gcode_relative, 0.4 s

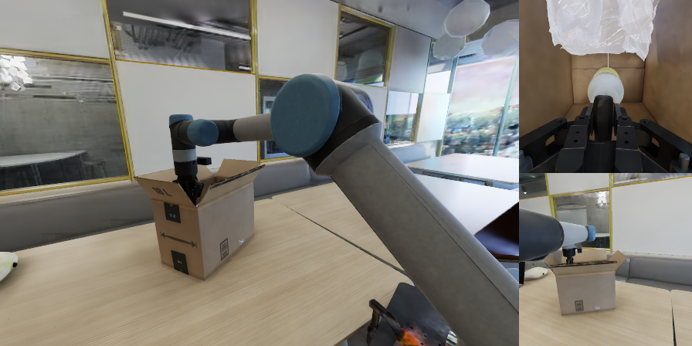R 694 404 231, -1 0 -100, -81 -59 1, 20. Camera -43 467 503, 88 -41 -23, -42 -91 -2

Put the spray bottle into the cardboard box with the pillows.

G91 G1 X0.0 Y0.0 Z0.0 A0.0 B0.0 C0.0 S61.2
